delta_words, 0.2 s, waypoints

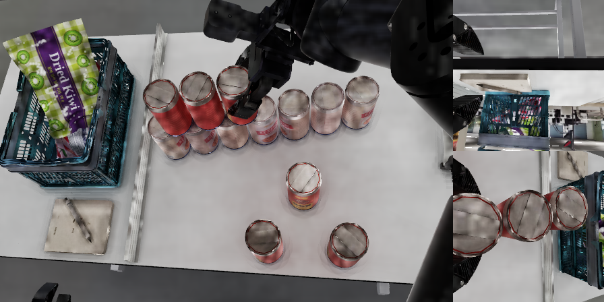R -93 674 397, -53 85 4, 8 0 100, 64. L -494 833 53, 7 31 95, 3 -95 30, 54. Camera 866, -15 91 38, 99 16 0

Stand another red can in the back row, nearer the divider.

R right 5 up 10 tipaway 0 close 16 L down 1 tipaway 0 open 1
